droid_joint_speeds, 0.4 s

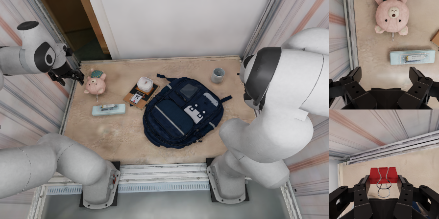R joints -59 -10 31 -158 -72 177 101, 423 -469 160, 38 -34 -86, -89 11 -44, 49. L joints -28 -25 45 -146 21 126 -44, 400 433 235, 0 0 -100, 0 -100 0, 85. Camera -163 -24 951, 48 1 -88, -3 -100 -2

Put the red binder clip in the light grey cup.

[0.17, 0.05, -0.02, -0.03, 0.66, 0.01, 0.18, 0.90, 0.00, 0.00, 0.00, 0.00, 0.00, 0.00, 0.00, 0.00]
